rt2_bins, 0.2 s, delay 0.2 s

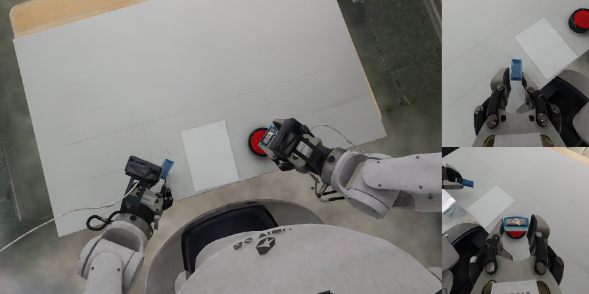R 301 -109 87, 66 56 -50, 64 -76 0, 49. L 295 139 40, 61 -48 -63, -61 -79 1, 22. Camera 176 39 951, 15 -5 -99, -30 -95 0

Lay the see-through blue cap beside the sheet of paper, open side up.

0 128 127 124 128 128 126 183 127 131 128 132 131 128 241
